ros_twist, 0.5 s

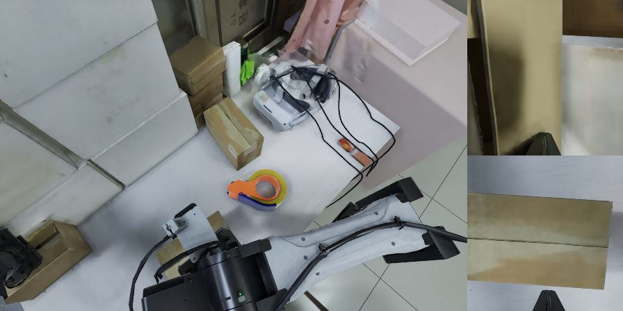R 206 9 228, 40 -3 -92, -8 -100 0, 0. L 513 320 136, 52 12 -85, 85 -2 52, 0. Camera 145 -5 750, 30 -28 -91, -69 -73 0

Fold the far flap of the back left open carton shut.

right_twist: {linear: {x: 0.000, y: 0.000, z: 0.000}, angular: {x: 0.00, y: 0.00, z: 0.00}}
right_gripper: {position: 0.000}
left_twist: {linear: {x: -0.025, y: 0.001, z: -0.048}, angular: {x: 0.01, y: -0.02, z: 0.01}}
left_gripper: {position: 0.000}
